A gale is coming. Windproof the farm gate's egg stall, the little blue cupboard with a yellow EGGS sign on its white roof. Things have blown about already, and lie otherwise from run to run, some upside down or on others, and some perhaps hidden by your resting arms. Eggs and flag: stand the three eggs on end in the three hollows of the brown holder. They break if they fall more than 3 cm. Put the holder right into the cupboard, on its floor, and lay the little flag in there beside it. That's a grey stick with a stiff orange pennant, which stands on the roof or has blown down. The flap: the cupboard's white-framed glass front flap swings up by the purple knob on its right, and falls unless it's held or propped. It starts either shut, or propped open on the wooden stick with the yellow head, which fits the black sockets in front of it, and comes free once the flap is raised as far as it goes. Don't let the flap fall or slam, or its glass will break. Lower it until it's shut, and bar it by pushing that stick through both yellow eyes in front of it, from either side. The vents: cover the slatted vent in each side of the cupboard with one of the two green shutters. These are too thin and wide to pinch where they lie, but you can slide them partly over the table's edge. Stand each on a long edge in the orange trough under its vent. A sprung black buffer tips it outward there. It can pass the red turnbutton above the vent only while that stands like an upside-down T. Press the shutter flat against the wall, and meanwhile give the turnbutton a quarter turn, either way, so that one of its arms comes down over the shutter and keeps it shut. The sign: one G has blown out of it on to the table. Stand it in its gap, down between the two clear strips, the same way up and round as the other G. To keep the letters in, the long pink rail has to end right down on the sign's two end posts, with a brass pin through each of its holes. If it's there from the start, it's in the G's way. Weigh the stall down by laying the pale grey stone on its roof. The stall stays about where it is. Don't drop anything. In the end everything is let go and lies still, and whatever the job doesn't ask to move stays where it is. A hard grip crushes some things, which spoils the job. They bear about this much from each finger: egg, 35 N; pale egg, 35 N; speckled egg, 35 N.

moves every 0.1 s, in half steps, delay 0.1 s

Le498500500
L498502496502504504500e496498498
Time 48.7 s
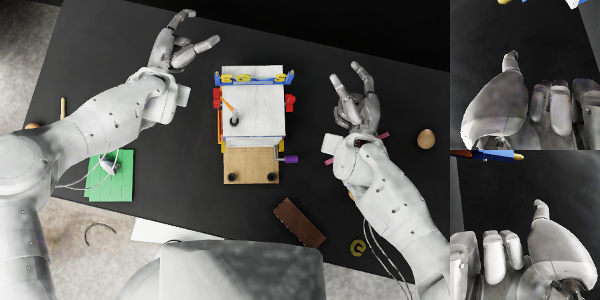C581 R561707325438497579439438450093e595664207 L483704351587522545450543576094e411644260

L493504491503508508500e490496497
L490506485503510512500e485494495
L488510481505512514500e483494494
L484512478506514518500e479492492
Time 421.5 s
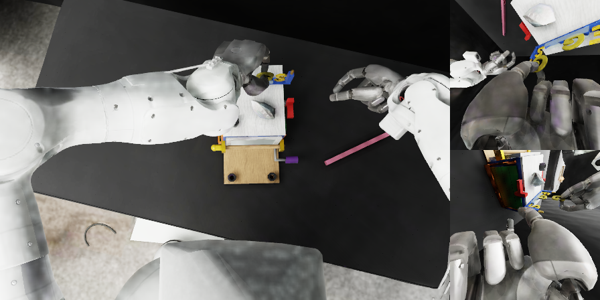C581 R559709315426566488456439435024e593634225 L517692321542591502490502600001e425612271

R498504520507498489500 L503510510
R498506518507498491500 L501510508
R498504518505498491500 L501510508e522482502
R496504517503498492500 L501508506e526476501
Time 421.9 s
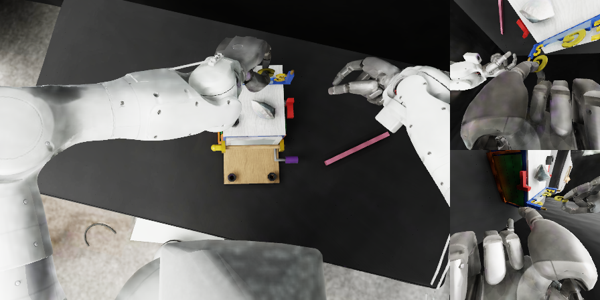C581 R559710320431572490453445431024e590634228 L517693323542591503490502600001e428612271

R499504510503500494500 L505500506
R499504508504500496505 L502504504
R499502510503500494505 L500506504
R497502510503498494500 L500506504e520484500
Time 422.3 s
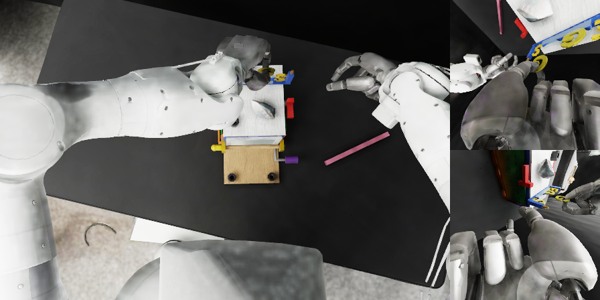C581 R558710322434575491451449430027e588634230 L518694324542591503490501600001e431609272

R497502510 L500506502e524480500
R497502510504500496500 L504500504
R497504508 L500504504
R499502506502498496500 L500504502
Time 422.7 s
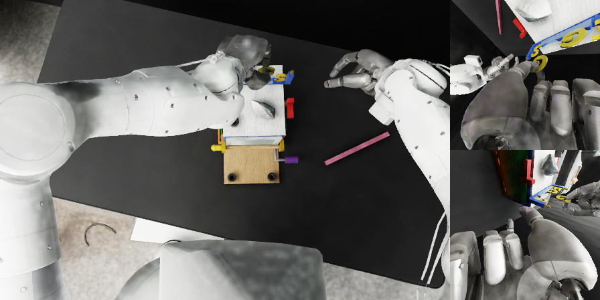C581 R558711324437577493449452428028e587634231 L518695325542591503490501600001e434607272

R498502504 L500504502e516488498
R499502506502500498500 L500504502e520484498
R499502506502500496500 L502500504
R501502506
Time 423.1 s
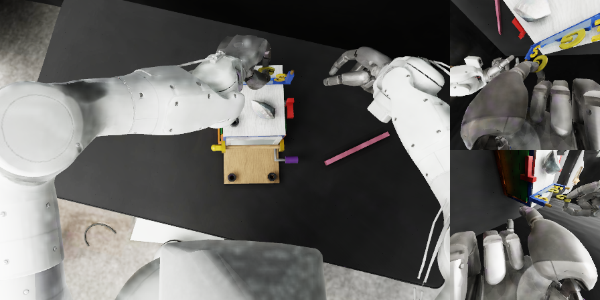C581 R557711326439579493449454428028e585634232 L518696325542591503490501600001e437606272

R501502506504500498500 L500504502
R499504506504498498500 L500504502
R499502506502498496500 L500504500e516490498
R496502504 L500504502e518488498
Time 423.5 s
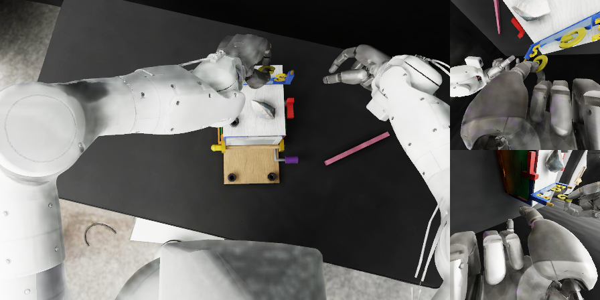C581 R557711327440580494448456427028e584635233 L518697326542591503490501600001e437606272

R499502506502500496500 L502500504
R498502504 L500502502
hold
hold
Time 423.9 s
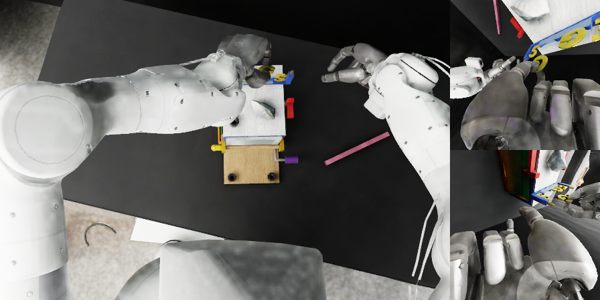C581 R557711328442581494448458426028e583635233 L518697326542591503490501600001e439605271

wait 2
L500504500
L500506500
L500506500500498500500
L500506500
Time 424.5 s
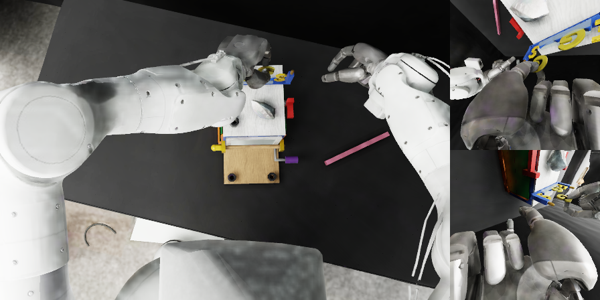C581 R557711328442581494447458426028e583635233 L518698326542591503490501600001e440605271

L500506500e514494499
L498506500498498502500e516492498
L502504500
L500506500500498500500
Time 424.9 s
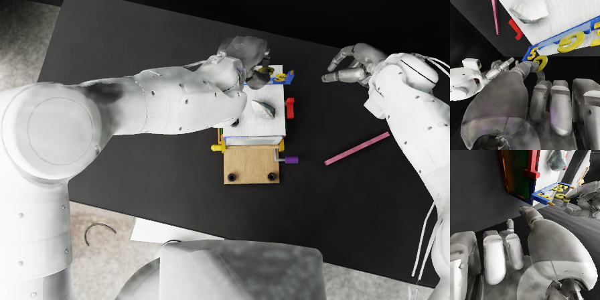C581 R557711328442581494447458426028e583635233 L518699326541591503489502599001e442605271

L498508500
L498508500500498500500
L500506500498496500500e514496499
L500504500e516494498
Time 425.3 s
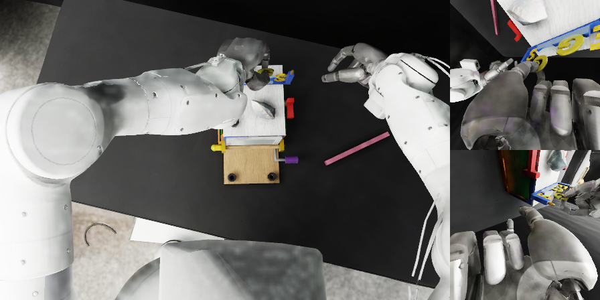C581 R557711328442581494447458426028e583635233 L518701326541591503488502599001e442606271

L502502500
L500506500
L500506500
L500506500
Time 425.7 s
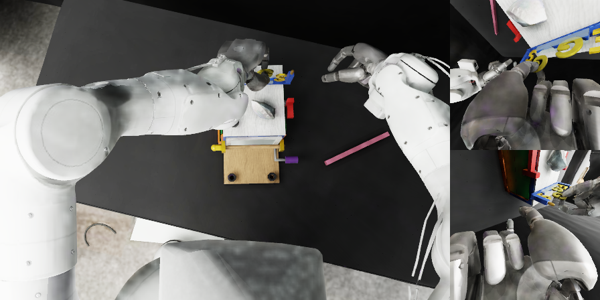C581 R557711328442581495447458426028e583635233 L518702326541591503486503599001e444605271

L500506500
L500506500
L500506500
L500506500e512498499
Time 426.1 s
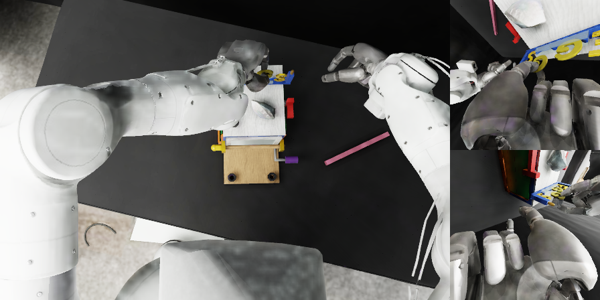C581 R557711328442581495447458426028e583635233 L518703326541591503486503599001e445606271

L500506500e514498499
L502504500
L500506500
L500504500
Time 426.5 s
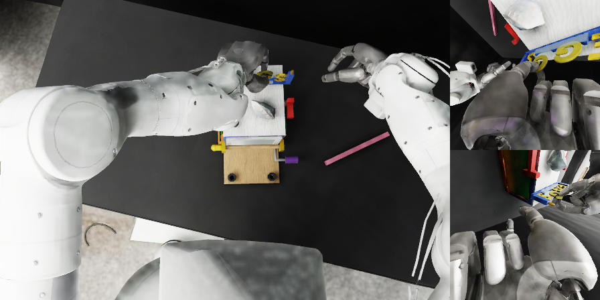C581 R557711328442581495447458426028e583635233 L518705326541591503486503599001e446606271

L500504500
L500506500
L500504500
L500504500
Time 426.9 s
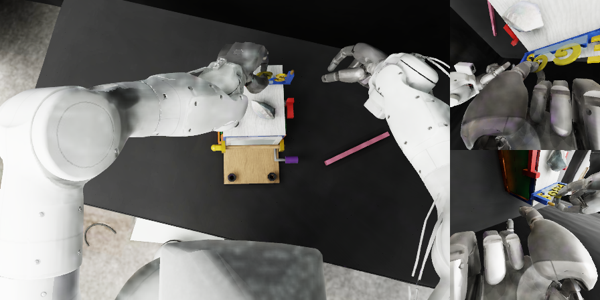C581 R557711328442581495447458426028e583635233 L518706326541591503486503599001e446607271

L500506502
L500504500
L500504498
L500506500
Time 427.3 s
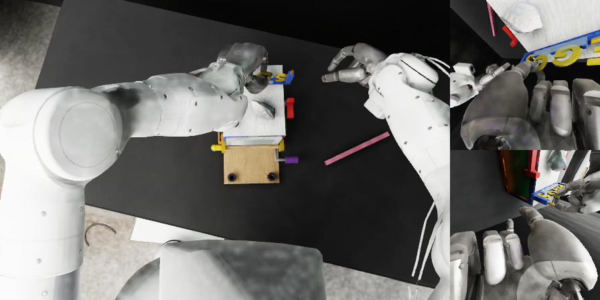C581 R557711328442581495447458426028e583635233 L518707326541591503486503599001e447608271

L500504500
L500504500
L500506500
L502504500
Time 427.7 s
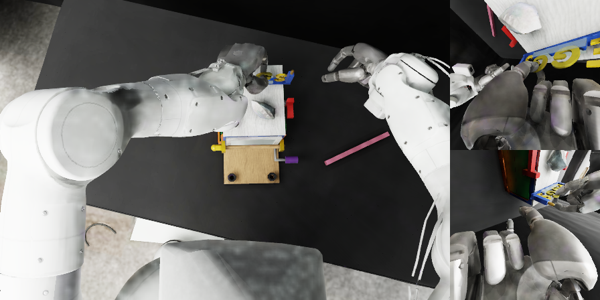C581 R557711328442581495447458426028e583635233 L518707326541591503486503599001e447609271

L502504500
L500506498
L500504498
L500504500
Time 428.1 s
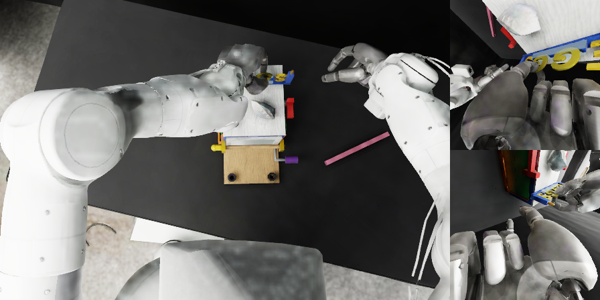C581 R557711328442581495447458426028e583635233 L518708326541591503486503599001e447610272

L500506500
L500506498
L500506498
L500506500
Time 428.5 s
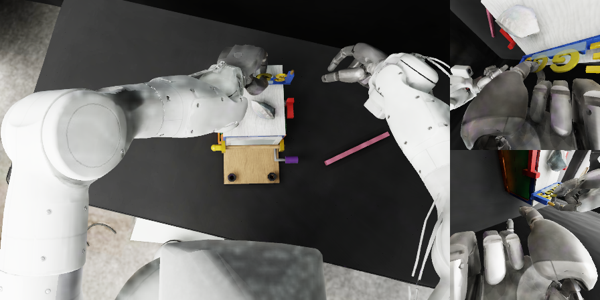C581 R557711328442581495447458426028e583635233 L518709326541591503486503599001e447610272

L500500500
L500500500
hold
hold
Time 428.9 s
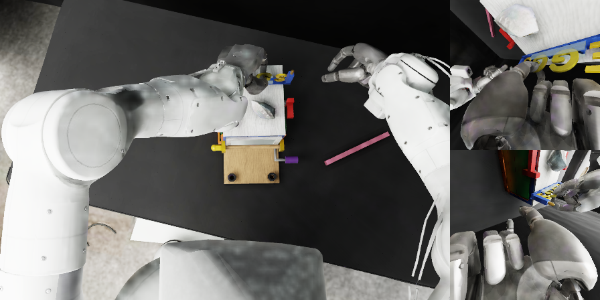C581 R557711328442581495447458426028e583635233 L518710327541591503486503599001e447610272

hold
L500500498500500500516
L500500496500500500516
L500476498500500500510
L500450502
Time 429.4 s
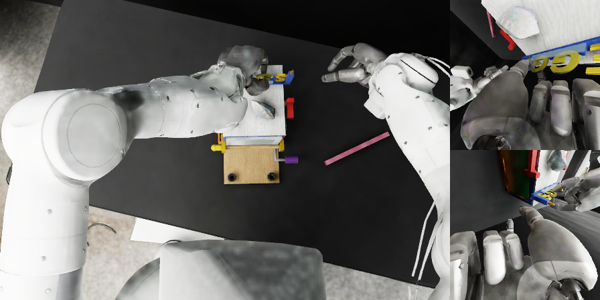C581 R557711328442581495447458426028e583635233 L518709326541591503487503599013e447609271

L500420504502498500515
L498400502502498500515
L498438504500500500507
L500484502
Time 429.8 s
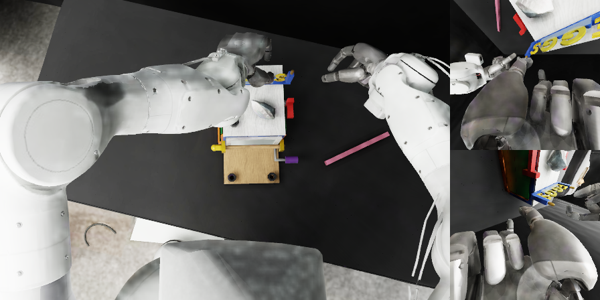C581 R557711328442581495447458426028e583635233 L518693326541591504486502599027e444598270

hold
hold
hold
L488496501
L476494498
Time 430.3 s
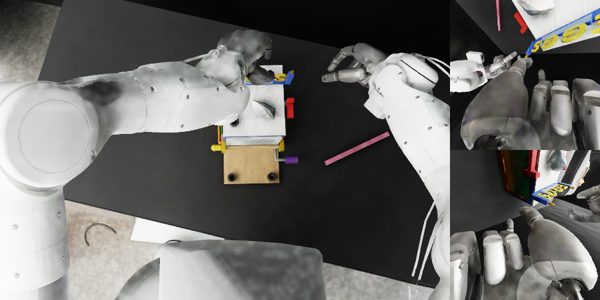C581 R557711328442581495447458426028e583635233 L517692326541591503486503599027e443597270

L472492499
L474490501
L482494502
L480494500
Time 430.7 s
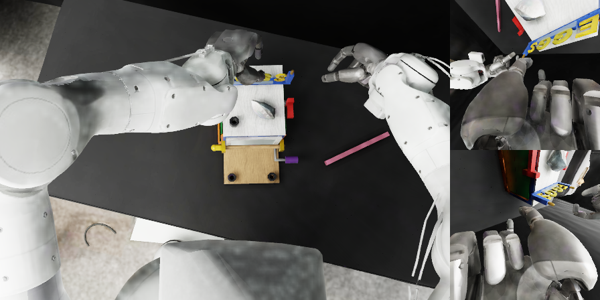C581 R557711328442581495447458426028e583635233 L512691326541591503486503599027e439595269

L476492498
L474492499
L474492499
L480494500
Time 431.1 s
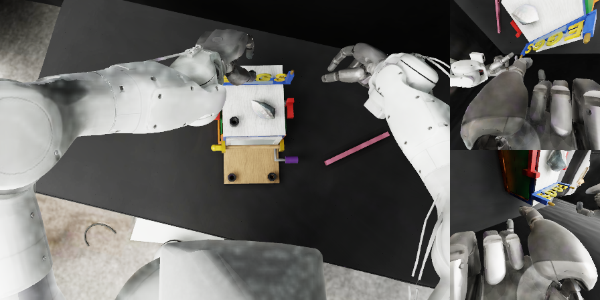C581 R557711328442581495447458426028e583635233 L507689325541591503486503599027e435593268

L480496500
L474498499
L472498499
L474498499
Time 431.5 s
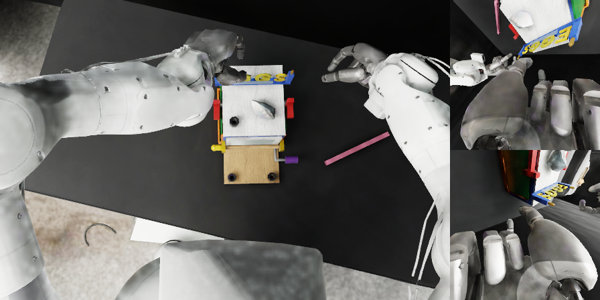C581 R557711328442581495447458426028e583635233 L502689325541591503486503599027e431591267

L474498497
L472498497
L474498499
L474498499
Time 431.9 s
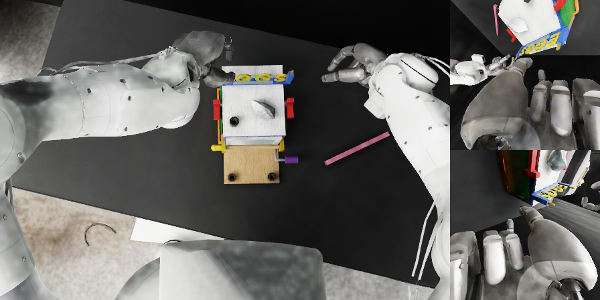C581 R557711328442581495447458426028e583635233 L496689324541591503486503599027e427590266

L472498499
L472498499
L474498497
L474498497
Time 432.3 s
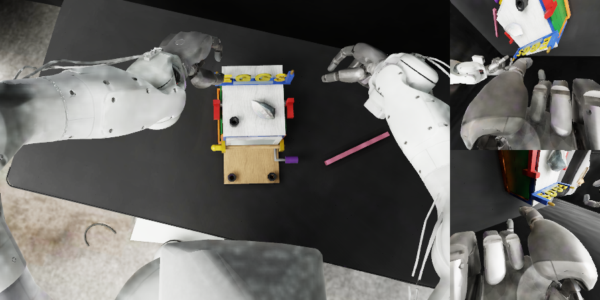C581 R557711328442581495447458426028e583635233 L491688324541591503486503599027e423589265

L472498499
L474498499
L474498497
L474498497
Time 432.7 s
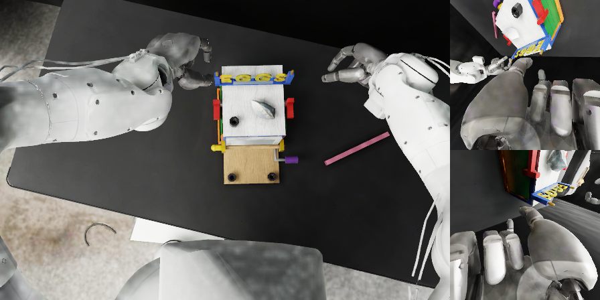C581 R557711328442581495447458426028e583635233 L485688323541591503486503599027e419588264

L474498497
L472500497
L472500497
L474498497
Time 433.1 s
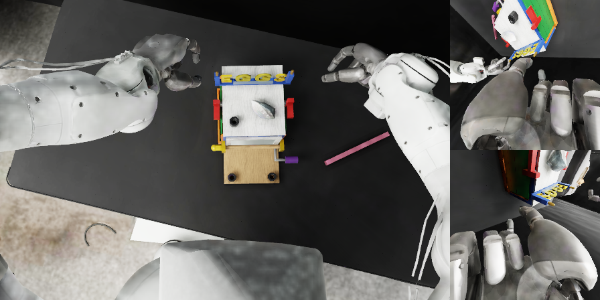C581 R557711328442581495447458426028e583635233 L479688322541591503486503599027e415587262

L478498498
L486500499
L486500497
L481498496
